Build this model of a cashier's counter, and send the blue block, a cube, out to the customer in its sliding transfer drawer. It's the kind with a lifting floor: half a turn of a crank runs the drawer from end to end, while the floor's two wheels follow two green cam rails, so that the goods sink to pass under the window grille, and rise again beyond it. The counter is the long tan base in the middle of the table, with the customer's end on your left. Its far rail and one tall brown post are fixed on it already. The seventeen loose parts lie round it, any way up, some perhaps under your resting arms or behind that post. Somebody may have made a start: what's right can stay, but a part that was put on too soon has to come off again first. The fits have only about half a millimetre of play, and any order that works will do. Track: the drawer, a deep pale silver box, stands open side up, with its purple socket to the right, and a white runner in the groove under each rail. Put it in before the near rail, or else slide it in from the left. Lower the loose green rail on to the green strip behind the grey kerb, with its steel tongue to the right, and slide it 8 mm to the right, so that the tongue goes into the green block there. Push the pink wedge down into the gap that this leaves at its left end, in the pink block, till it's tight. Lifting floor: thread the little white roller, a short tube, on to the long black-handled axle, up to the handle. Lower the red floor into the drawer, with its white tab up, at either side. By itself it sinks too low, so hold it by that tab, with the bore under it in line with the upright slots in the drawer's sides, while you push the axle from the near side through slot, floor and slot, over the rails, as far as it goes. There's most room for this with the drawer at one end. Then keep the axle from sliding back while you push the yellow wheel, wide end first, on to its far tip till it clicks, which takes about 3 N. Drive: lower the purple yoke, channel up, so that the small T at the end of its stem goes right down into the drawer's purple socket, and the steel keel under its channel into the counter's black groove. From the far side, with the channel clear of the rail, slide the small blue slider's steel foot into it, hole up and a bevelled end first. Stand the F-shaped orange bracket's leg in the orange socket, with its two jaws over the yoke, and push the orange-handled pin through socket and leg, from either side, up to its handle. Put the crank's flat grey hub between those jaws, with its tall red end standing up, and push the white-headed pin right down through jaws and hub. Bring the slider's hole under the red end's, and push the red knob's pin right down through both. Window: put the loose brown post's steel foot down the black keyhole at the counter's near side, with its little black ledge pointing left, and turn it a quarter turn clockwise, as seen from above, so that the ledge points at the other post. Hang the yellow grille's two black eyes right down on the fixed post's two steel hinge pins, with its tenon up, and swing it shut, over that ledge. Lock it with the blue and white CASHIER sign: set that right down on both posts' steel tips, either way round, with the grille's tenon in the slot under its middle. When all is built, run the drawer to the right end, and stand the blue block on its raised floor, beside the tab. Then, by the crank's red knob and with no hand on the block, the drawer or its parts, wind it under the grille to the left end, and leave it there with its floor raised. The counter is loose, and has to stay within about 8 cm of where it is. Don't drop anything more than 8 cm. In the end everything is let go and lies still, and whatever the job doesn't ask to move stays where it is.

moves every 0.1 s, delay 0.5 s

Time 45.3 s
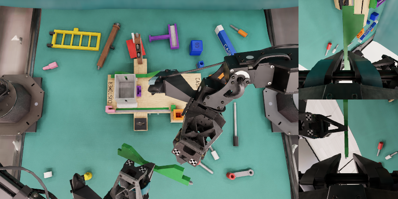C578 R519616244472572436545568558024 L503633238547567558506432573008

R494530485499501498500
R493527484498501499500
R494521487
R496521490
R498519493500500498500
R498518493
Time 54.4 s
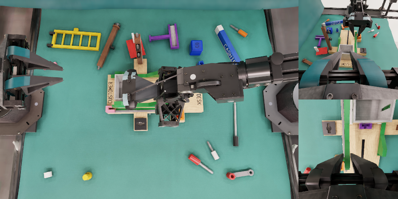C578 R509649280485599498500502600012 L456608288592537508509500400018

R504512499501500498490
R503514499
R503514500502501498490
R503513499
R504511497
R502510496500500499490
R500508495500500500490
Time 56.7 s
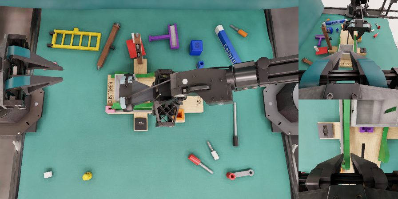C578 R507654280486599500498500600012 L456608288592537509509499400018

R493498496
R494498496
R494498497
R494498496
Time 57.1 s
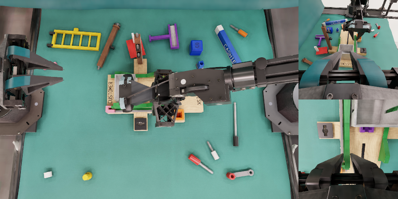C578 R507655280487599500498500600012 L456608288592537509509499400018

R493498496
R494498496
R494498497
R494498497
R494497496
R494497496
R494497496
R497498498500500501490
R500500500
R499498500
R498496500
R497494500
R497492500
R498490500
R498489500
R496486500
R497485499
R497483500
R497481500500500503490
R498482500
R501484500500500502490
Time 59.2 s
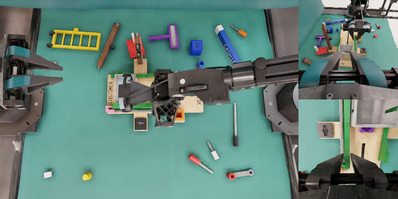C578 R507654280488599500498500600012 L456608288592537509509499400018

R501487500
R501489499
R501492500
R501492500
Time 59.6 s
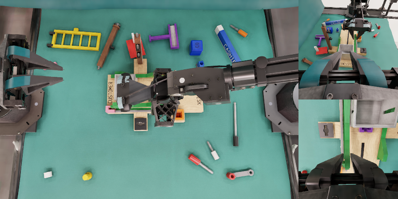C578 R507652280488599500498500600012 L456608288592537509509499400018

R501494500
R501497499
hold
hold
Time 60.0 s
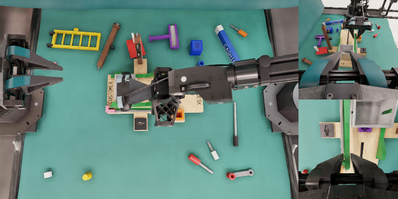C578 R507650280488599500498500600012 L456608288592537509509499400018

hold
R502498499
R506499499500501499490
R508499498
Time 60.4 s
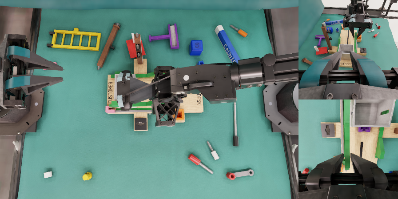C578 R507649280487599500498500600012 L456608288592537509509499400018

R508501498
R507503499
R506504499
R505505498
R505505498
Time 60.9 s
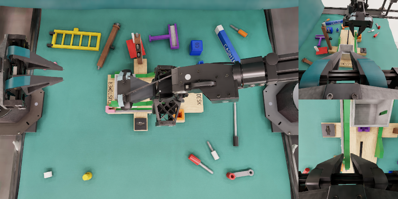C578 R507647280486599500499500600012 L456608288592537509509499400018

R504505498
R503504498
R502503498
R501502499
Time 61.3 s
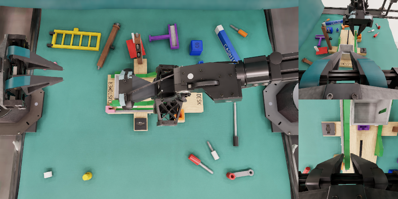C578 R508646280486599500499500600012 L456608288592537509509499400018

hold
R501502500
hold
hold
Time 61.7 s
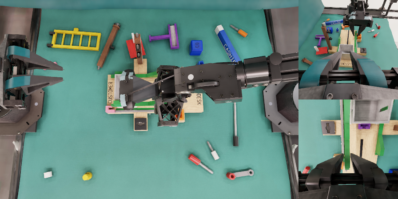C578 R509647280487599500499500600012 L456608288592537509509499400018

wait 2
R501508500500501498490
R502515500500501497490
R503518499500501497490
R501516499
R500512499
R500512500
R498510499500501500490
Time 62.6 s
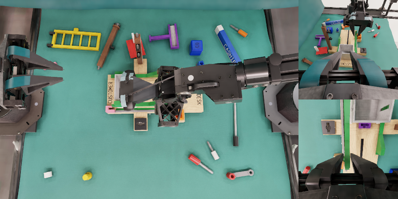C578 R509648280488599500500500600012 L456608288592537509509499400018

R495508500
R495507499
R495505499
R494502500
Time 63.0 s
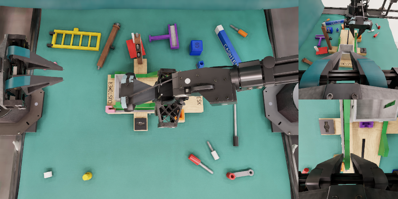C578 R510652280489599500501500600012 L456608288592537509509499400018

R495501500500499501490
R495500499500497501490
R494500498500495501490
R493500498500496501490
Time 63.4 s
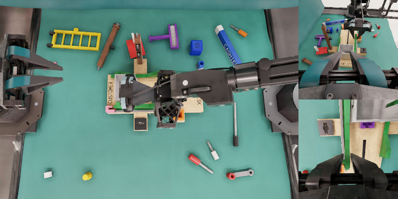C578 R509654280489599500502500600012 L456608288592537509509499400018

R492500498500497501490
R491500499
R491500499
R491499500
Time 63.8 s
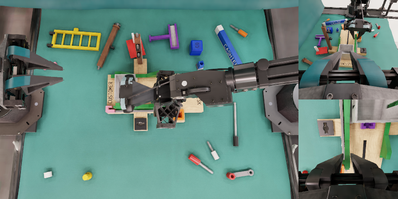C578 R509654279489599500500500600012 L456608288592537509509499400018

R491499500499499501490
R492499501
R494500500
R495500500
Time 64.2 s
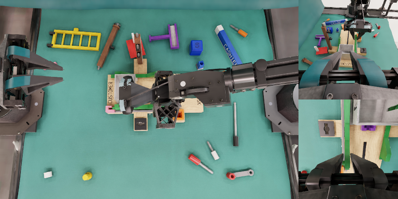C578 R508654279489599500498500600012 L456608288592537509509499400018

R495500500
R495500500
R496500500
R497499500
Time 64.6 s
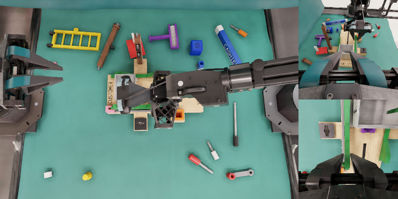C578 R507654279489599500498500600012 L456608288592537509509499400018

hold
hold
hold
R498501499
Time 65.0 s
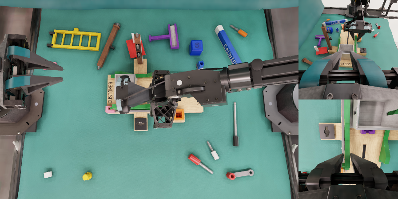C578 R506654280489599499498500600012 L456608288592537509509499400018

R497502500
R500503499
R504505499
R505506499500501501490
R506508499500501501490
R507508498500501502490
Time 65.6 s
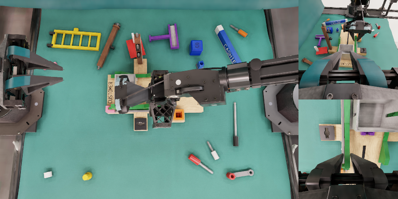C578 R505654280489599499497500600012 L456608288592537509509499400018

R507507498
R503504498500500503490
R500502497500500504490
R501501497500500503490
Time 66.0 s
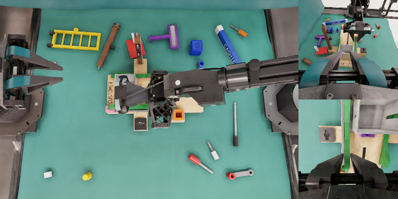C578 R505655280487599499497501600012 L456608288592537509509499400018

R501500498
R502500498
R502500498
R502501498
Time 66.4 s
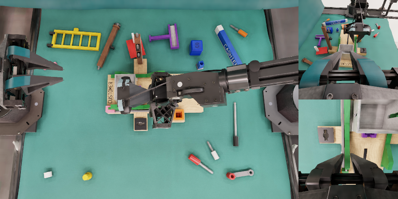C578 R505658280484599499498501600012 L456608288592537509509499400018

R502501497
R502502497
R503503498
R501501498
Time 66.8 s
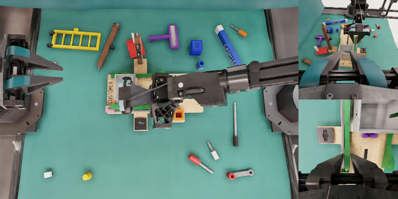C578 R505659279483599499498501600012 L456608288592537509509499400018

R502501497
R501502497
R502502497
R501501498
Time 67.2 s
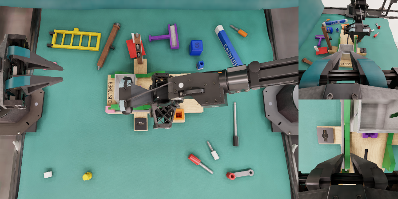C578 R505659279482598499498501600012 L456608288592537509509499400018

R502501497
R502501497
R502502497
R502502497
R501501498
R502501498
R501501497
R501501497
R502502498
R501500497
R502501498
R502502498
R501501498
R502502498
R501501497
R502502497
R501501498
R504501498
R505501497500500499490
R507501498
R508501498
R510500498
R510500498500501498490
R510500498
R510501498500500497490
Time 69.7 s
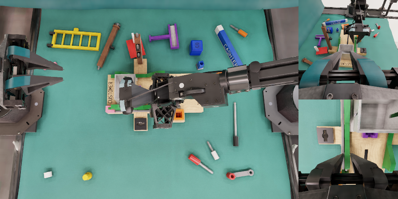C578 R505660279482598499498501600012 L456608288592537509509499400018

R509500498
R508500498
R508501499
R508501498
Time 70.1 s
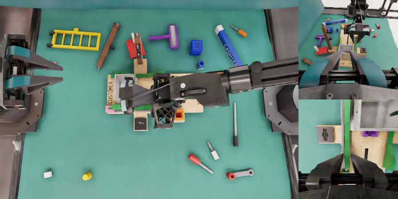C578 R505660279482598499498501600012 L456608288592537509509499400018

R508501499
R506501500
R504500499
hold
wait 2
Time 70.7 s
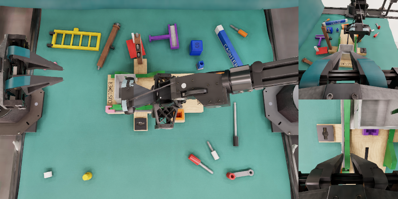C578 R506660279483598499498501600012 L456608288592537509509499400018

hold
hold
hold
R502500499
hold
hold
R502500499
R502500499
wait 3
R502500499
hold
R500500501500500500523 L504499503500499507500
R499499501500500500523 L508498507500498514500
R499500502500501500517 L506506513500496522500
R496498503 L501515519501494526500
R494493504500501503500 L497524524500492529500
R493489504500501504500 L496527527500492529500
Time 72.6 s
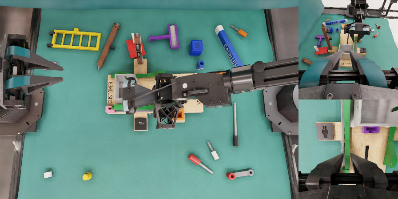C578 R507660279483599499498501600014 L456608288592539509510500400018

R495484503500501504500 L494530529499491529500
R496481503500501503500 L493531530499491529500
R506481503 L489532530497492529500
R515482504500501500500 L487531530496492528500
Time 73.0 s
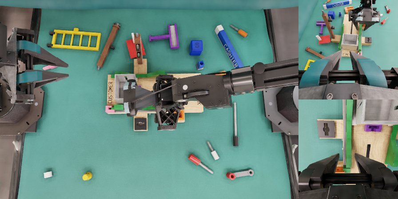C578 R508660278485599499497501600033 L457614292577562513513503401018

R519467507500502506500 L483530529495492528500
R519453510500503512500 L480529526494493528500
R523443513499504520500 L477528524492493527500
R526442516499504524500 L475527521491493527500
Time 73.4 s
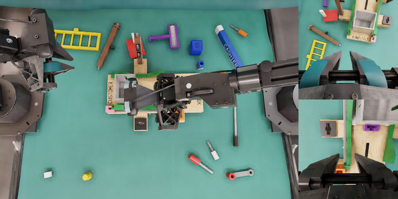C578 R509656278483599499497501600033 L455627302547587518521508403018

R533447518499505527500 L473525519490492527500
R538452518499505529500 L471523516489493526500
R544459517500505531500 L468523513487493526500
R547465516500506531500 L467524511486493526500
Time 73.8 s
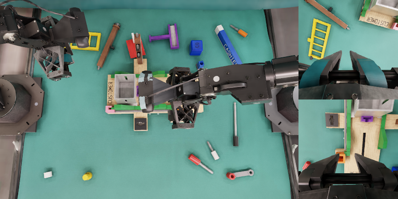C578 R517643278476597498497501600033 L448641311511599513527510404018

R548473514500506532500 L469517508488493521500
R549481513501506532500 L472511506490494517500
R538485512501505530500 L484502504495497509500
R528485511501505527500 L492498502498499504500
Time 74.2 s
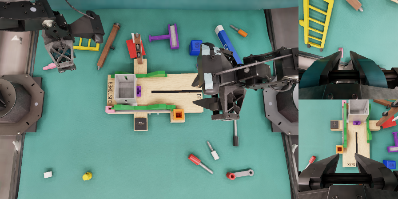C578 R531622282445583498499502600033 L437652317476597499532507405018

R512491510500505516500 L498495501
R501497507500504506500 L499495501
R496501506 L499495501
R495503504 L500495502
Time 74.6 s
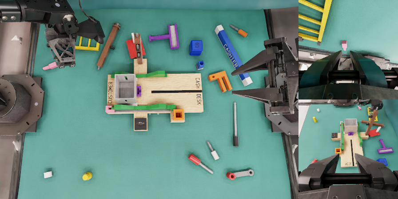C578 R550611285416555501502501600033 L426660319453587482538502408018

R495502503 L499495501
R494503503 L500496501
R495502502 L500497501
R497500502
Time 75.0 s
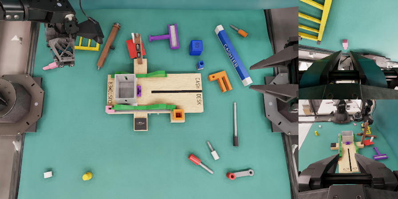C578 R557607287407537505505500600033 L425660319451585481538501408018

R498499501
R499497501
R499496501
R499497501
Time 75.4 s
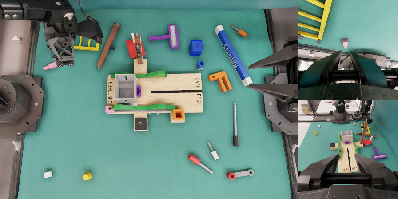C578 R556607287407538506506500600033 L425659319451585481538502408018

R500497500
R500498501
hold
hold
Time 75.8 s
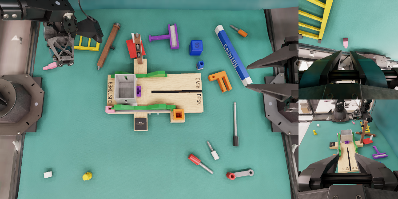C578 R556608288408538506507501600033 L425659319451585481538502408018

hold
hold
L490497493502499492509
L478493487504499484509
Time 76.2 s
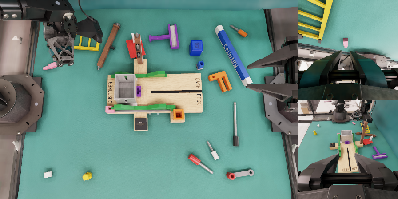C578 R555607288408538506506501600033 L425659319451585481538502408018

L475493486507498477505
L476496487509497474500
L487502495511498475500
L494508502511498479500
L499509502506498488500
L498508499501499496500
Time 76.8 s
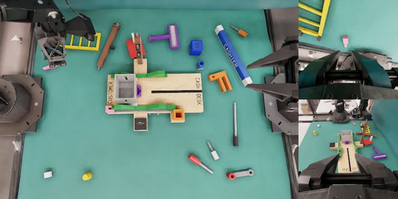C578 R555607288408538506506501600033 L422656318464592485538500408026

L499506496
L499505496
L498506496
L498506496
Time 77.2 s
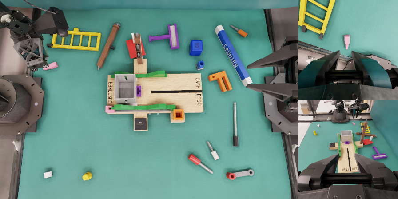C578 R555607288408538506507501600033 L419655318493600498540501408026

L498505497
L499504498
L500502499
hold
hold
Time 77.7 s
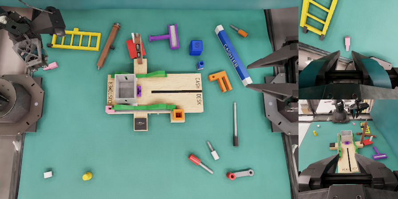C578 R556607288408538506507501600033 L419656318496600499541501409026

hold
hold
L497515494497500502500
L493530489494500504500
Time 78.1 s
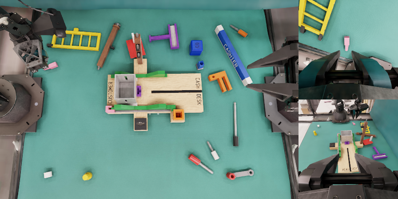C578 R556607288408538506507501600033 L419657318495600498541500409026

L497530493497500502500
L503523499501500499500
L503518501
L502516500
L503512501501500499500
L504509503502500498500
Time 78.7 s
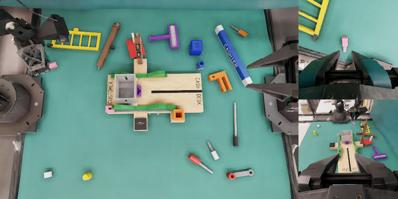C578 R556607288408538506507501600033 L417663316492600494541498409026

L504505503
L503503502502500499500
hold
hold
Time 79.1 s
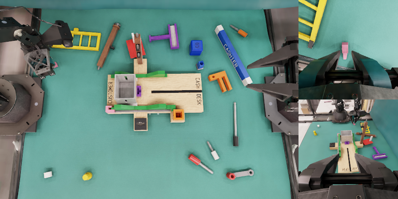C578 R556607288408538506507501600033 L418669316494600496541499409026

L500501498
L500501498
hold
hold
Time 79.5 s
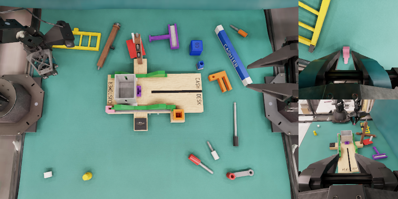C578 R556607288408538506507501600033 L419671318496600498541500409026

hold
hold
L500500500500500499474
L500500499500500500474
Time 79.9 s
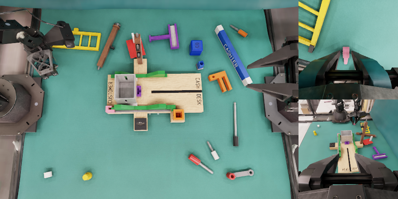C578 R556607288408538506507501600033 L419671318496600498541500409026

L499500500500500500486
L500499500500500500486
L500500499500500500486
hold
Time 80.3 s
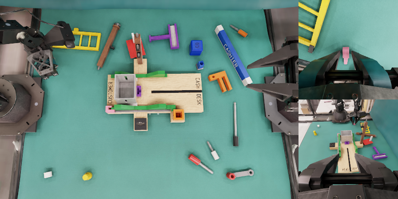C578 R556607288408538506507501600033 L419671317496600498541500409020

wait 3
L513478505502501497490
L526456511505502495490
L543453497504506496490
L553462479500510499490
L559471466499513501490
L561475462499512502490
L563478460500511500490
